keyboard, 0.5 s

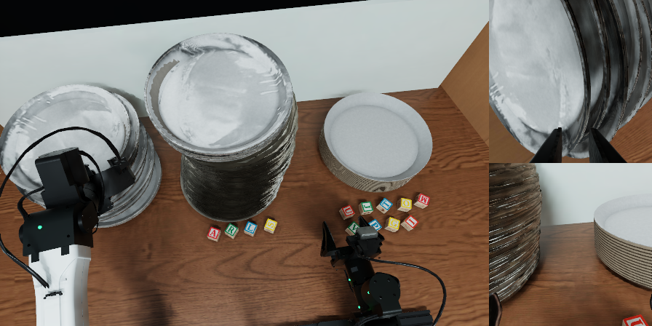R 226 737 214, -17 8 98, 98 6 16, 92. L -355 601 268, -39 72 58, 37 70 -61, 19. Camera 912, -2 89 46, 100 2 0

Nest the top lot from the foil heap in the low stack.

L> r1
